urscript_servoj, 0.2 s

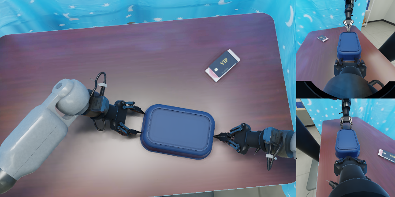R joints 40 14 -137 107 42 18 -13, 265 -219 38, 18 67 -72, 96 -26 0, 2. L joints 37 -51 21 -92 2 11 65, 326 17 42, -17 -67 -72, -97 24 0, 62. Camera 152 7 1222, 21 -1 -98, -7 -100 0
servoj([0.6956, 0.2463, -2.3940, 1.8658, 0.7350, 0.3123, -0.2201]) # right
rq_move(249) # right
servoj([0.6468, -0.8837, 0.3660, -1.6141, 0.0320, 0.1890, 1.1296]) # left
rq_move(78) # left

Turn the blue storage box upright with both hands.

servoj([0.7281, 0.2199, -2.3964, 1.8848, 0.7237, 0.3303, -0.2508]) # right
rq_move(247) # right
servoj([0.6503, -0.8962, 0.3632, -1.6258, 0.0119, 0.1723, 1.1388]) # left
rq_move(79) # left
